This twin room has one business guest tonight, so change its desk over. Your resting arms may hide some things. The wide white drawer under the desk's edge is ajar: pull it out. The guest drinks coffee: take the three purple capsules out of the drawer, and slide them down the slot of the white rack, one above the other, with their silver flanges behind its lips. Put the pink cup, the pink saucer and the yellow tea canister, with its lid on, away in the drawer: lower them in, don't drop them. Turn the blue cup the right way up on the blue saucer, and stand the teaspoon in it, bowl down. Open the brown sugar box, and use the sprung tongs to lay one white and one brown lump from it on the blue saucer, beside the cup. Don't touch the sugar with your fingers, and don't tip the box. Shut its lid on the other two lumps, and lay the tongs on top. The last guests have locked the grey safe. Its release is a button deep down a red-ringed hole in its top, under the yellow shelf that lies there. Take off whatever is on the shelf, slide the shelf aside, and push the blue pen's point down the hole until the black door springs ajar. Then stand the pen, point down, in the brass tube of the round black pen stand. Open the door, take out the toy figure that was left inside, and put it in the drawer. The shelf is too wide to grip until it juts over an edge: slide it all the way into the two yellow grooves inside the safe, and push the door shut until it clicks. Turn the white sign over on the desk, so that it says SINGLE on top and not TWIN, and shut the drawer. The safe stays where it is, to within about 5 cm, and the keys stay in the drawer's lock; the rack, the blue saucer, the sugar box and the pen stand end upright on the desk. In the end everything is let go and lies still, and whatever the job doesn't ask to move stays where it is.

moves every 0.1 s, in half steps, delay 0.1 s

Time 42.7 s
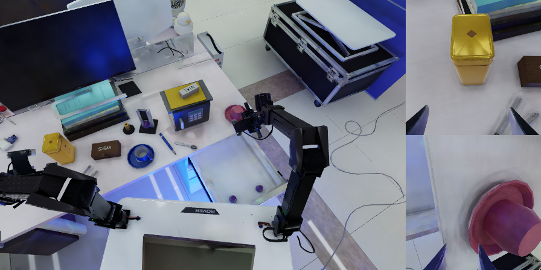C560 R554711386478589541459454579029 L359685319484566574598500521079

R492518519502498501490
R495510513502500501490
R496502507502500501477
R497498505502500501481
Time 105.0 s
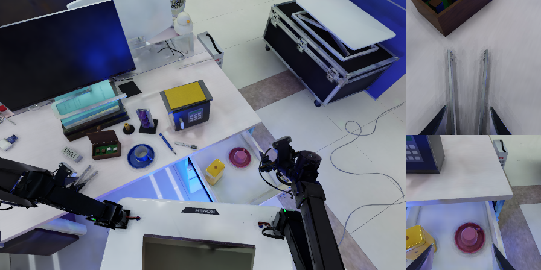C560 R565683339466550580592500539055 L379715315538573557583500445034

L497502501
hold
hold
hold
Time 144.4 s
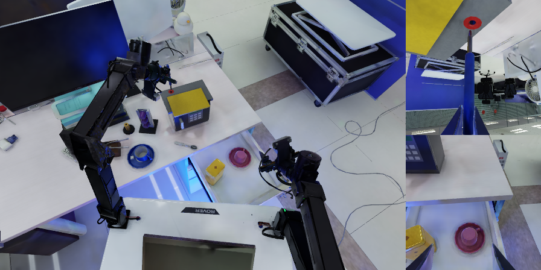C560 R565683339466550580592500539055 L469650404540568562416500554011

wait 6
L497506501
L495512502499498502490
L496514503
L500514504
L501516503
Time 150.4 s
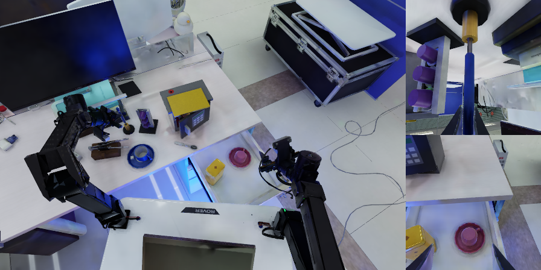C560 R565683339466550580592500539055 L415685379540568562415501553011

L497522501
L498510499
L498504499
hold
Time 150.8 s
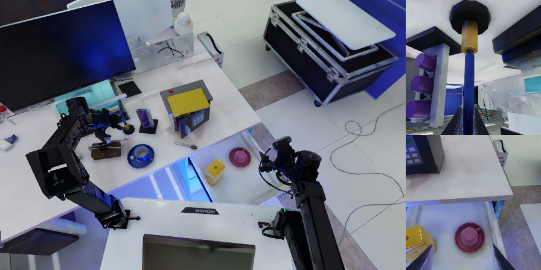C560 R565683339466550580592500539055 L415688379540568562415501553011

hold
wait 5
L498500499499500502522
L498500499499500502522
L489480478500500500516
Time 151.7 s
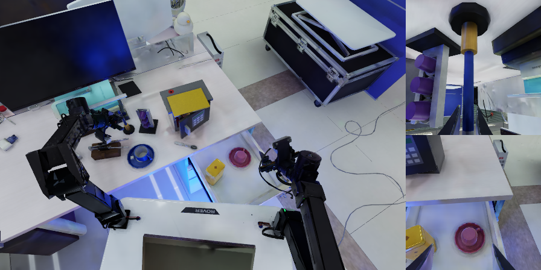C560 R565683339466550580592500539055 L415689379539568562415500553022

L479460458
L506454420505510496495
L541462393507520490495
L591478401510528485490
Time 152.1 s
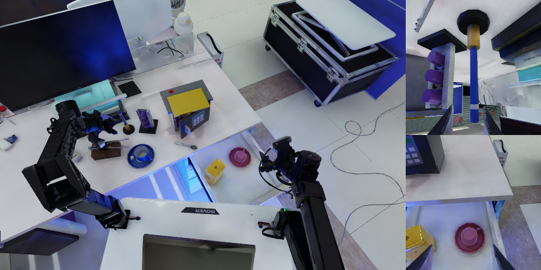C560 R565683339466550580592500539055 L414683369540567563416499554028

L621488424514532482492
L640494465516532483489
L642496496516528483493
L639502528516524483492
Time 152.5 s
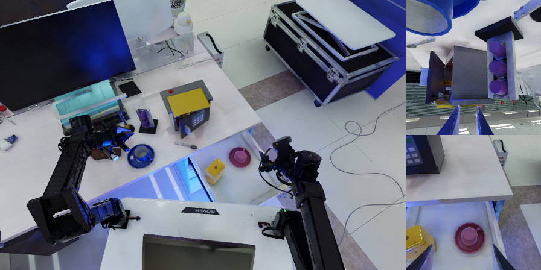C560 R565683339466550580592500539055 L437682356558558557429501570015

L631506547516520483495
L625510559515518485495
L620510561515518485500
L594512554512510490495
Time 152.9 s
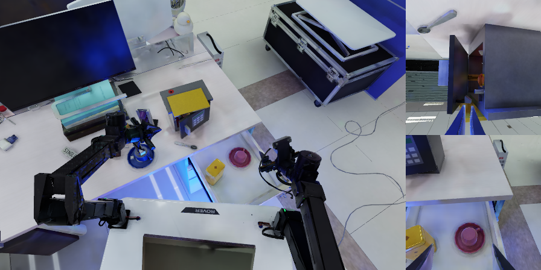C560 R565683339466550580592500539055 L463685363572548550442502581004

L571508549510504494500
L553508541507500495500
L542510536
L523504521
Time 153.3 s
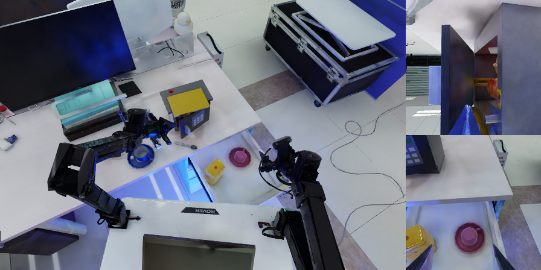C560 R565683339466550580592500539055 L477690371575544549445501584000

L508496511
L502492505
L502494505
L502494505
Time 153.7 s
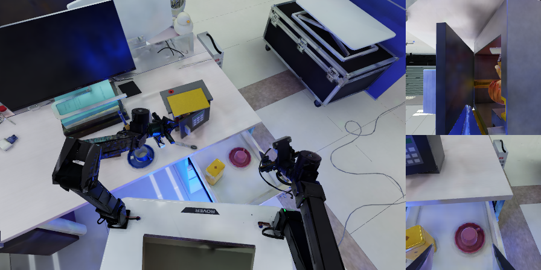C560 R565683339466550580592500539055 L479690372576543549445500584000

hold
hold
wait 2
L512500486501500503500
L524500472504500505500
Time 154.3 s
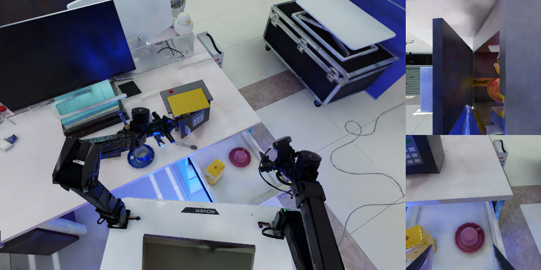C560 R565683339466550580592500539055 L479690373575543550445500583000

L536502458510500507500
L541500456513500509500
L551500455519500515500
L557500456523498517500
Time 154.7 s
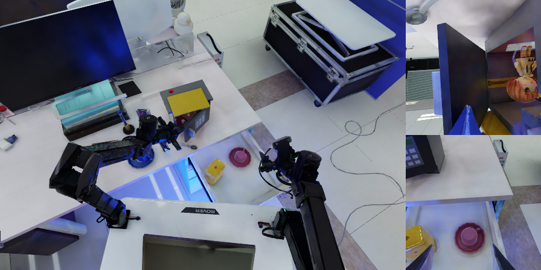C560 R565683339466550580592500539055 L487690365573544552446492583000

L564502459526498520500
L567500467526498520500
L568500477525500522500
L572502484525500522500
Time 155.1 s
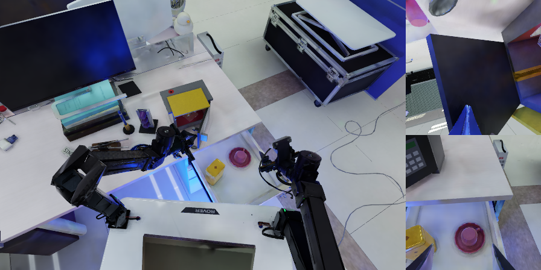C560 R565683339466550580592500539055 L500691357568545558448473581000

L574502492524498524500
L573502498524498524500
L571502508523498526500
L570504512522500527500
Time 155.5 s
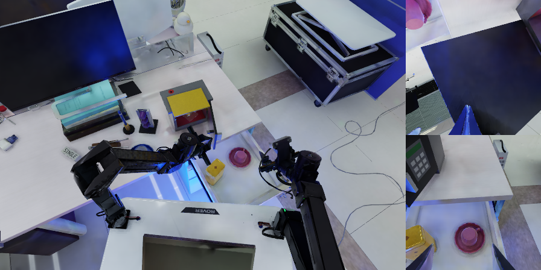C560 R565683339466550580592500539055 L516691355562545564454455576000

L570506521521500529500
L567506526521500529500
L558508531517500527500
L549508531516500526500
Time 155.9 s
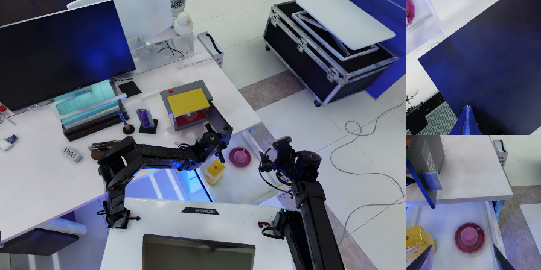C560 R565683339466550580592500539055 L530692360556545570463439570000

L537506528513500523500
L528506524510500519500
L513504514507500513500
L500504504503500508500
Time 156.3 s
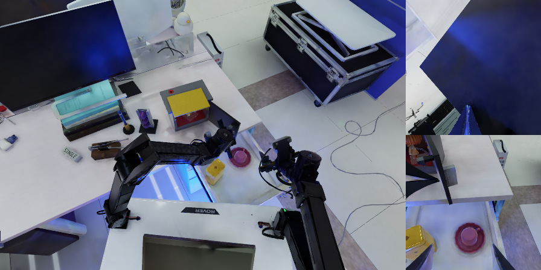C560 R565683339466550580592500539055 L538692365551545573470430565000

L496502500
hold
hold
hold
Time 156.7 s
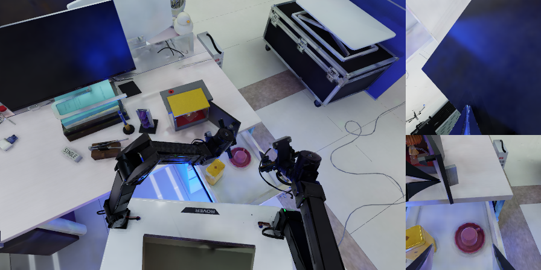C560 R565683339466550580592500539055 L538693365551546573471429565000

L483500477
L467500451
L439492427503504508514
L417484422504508514506
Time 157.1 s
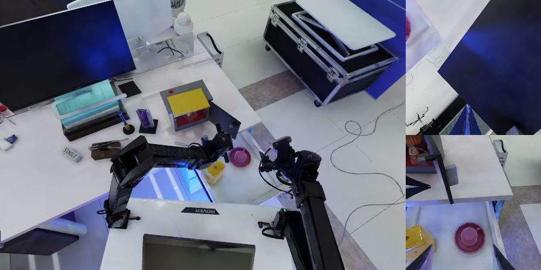C560 R565683339466550580592500539055 L533694359549548572475429565002

R470506500504502502500 L391478441507514531500
R440514502510504503500 L375480455508520545500
R407522505515510506500 L368482458508526554507
R391524510519516510500 L367488457506528557507
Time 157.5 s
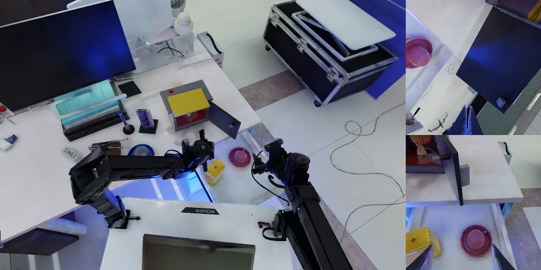C560 R555686338464548580591499542055 L512688348547554570495423563004

R383522516523520512500 L366492454505528559508
R381514516528522515500 L364494453505528559505
R378506517531520519500 L363496451502528560506
R375502518532520521500 L363496451502530560500
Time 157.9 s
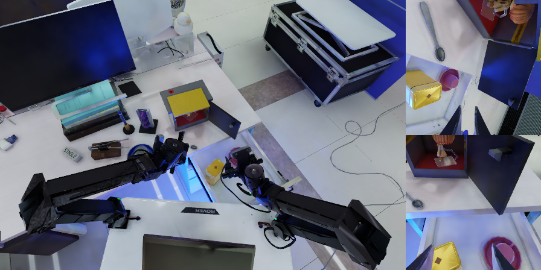C560 R530696338467539586593496537055 L486682340537564567530423557013

R372502523532518521500 L363496451501530562507
R376508525530516520500 L363496451501530562505
R408504567529512518500 L363494451501530562507
R436500604529510513500 L365490452502530560505
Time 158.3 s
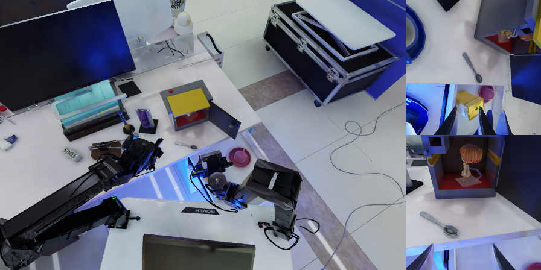C560 R504700343471521593595499530055 L459678333523572565563438546021

R463496623527506509500 L375492455502530557506
R472496618524500506500 L387492457500528552500
R483494593516498504500 L415494464498526542500
R486496565512498502500 L438496472497524532500
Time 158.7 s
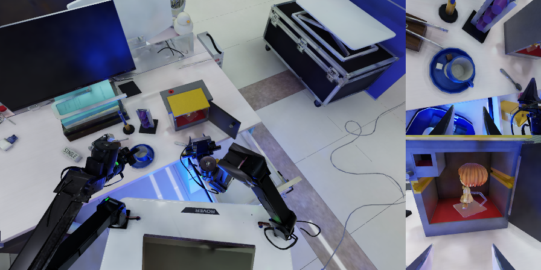C560 R496701366474504596597501526055 L435674326507575566585461535028

R491496529506498501500 L473500483497518519500
R498500508 L497502492498512508500
L505504498497506501500
L504504500
